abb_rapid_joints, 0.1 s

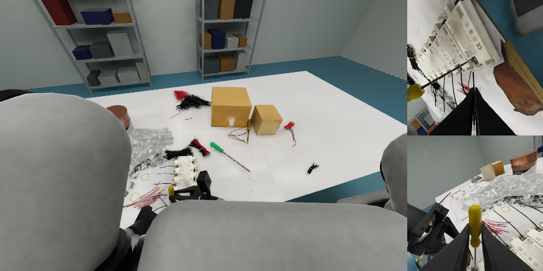R joints -17 45 -89 -118 28 -19 1, 228 150 121, 23 97 -3, 90 -22 -37, 17. L joints -39 96 -122 -140 -60 42 3, 180 198 58, 53 -16 -83, -73 42 -54, 2. Torso joints 613. Base. Camera 61 58 573, 69 1 -73, 2 -100 1
T_ROB_R: MoveAbsJ [-16.6,44.8,-88.7,-118.0,28.4,-19.1,0.7], vmax, fine, tool0;
T_ROB_R: g_MoveTo 16.8;
T_ROB_L: MoveAbsJ [-38.7,96.1,-121.6,-140.0,-59.8,41.5,3.1], vmax, fine, tool0;
T_ROB_L: g_MoveTo 1.7;
Set_torso [612.6];
Set_base [0.0,0.0,0.0];

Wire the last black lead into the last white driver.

T_ROB_R: MoveAbsJ [-16.0,44.5,-88.5,-117.1,28.1,-19.4,0.5], vmax, fine, tool0;
T_ROB_R: g_MoveTo 0.0;
T_ROB_L: MoveAbsJ [-37.6,94.2,-121.2,-139.6,-59.8,43.2,3.1], vmax, fine, tool0;
T_ROB_L: g_MoveTo 0.1;
